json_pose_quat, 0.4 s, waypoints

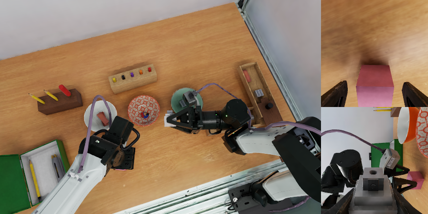R 288 -77 149, 26 96 -1, -2 -1 -100, 36. L 239 112 39, 1 1 -100, -35 -94 -1, 62. Camera 153 -3 759, 29 -9 -95, -29 -96 0
{"right": {"position": [0.288, -0.077, 0.149], "rotation": [0.697, -0.704, 0.101, -0.086], "gripper": 0.036}, "left": {"position": [0.239, 0.112, 0.039], "rotation": [0.003, -0.984, 0.177, -0.004], "gripper": 0.062}}

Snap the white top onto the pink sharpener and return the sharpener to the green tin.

{"right": {"position": [0.288, -0.077, 0.148], "rotation": [0.695, -0.706, 0.102, -0.088], "gripper": 0.025}, "left": {"position": [0.234, 0.114, 0.022], "rotation": [0.010, -0.985, 0.172, 0.008]}}
